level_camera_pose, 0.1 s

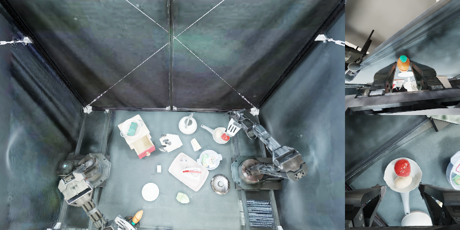R 345 1097 447, 1 100 -2, -56 -1 -83, 55. L -197 1226 -28, 24 90 36, -83 0 56, 33. Camera 1246, 0 89 45, 100 0 0
R586774362501600498444499417055 L451806243524590536417500556033

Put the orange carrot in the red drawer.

L451805243525590536417500556017
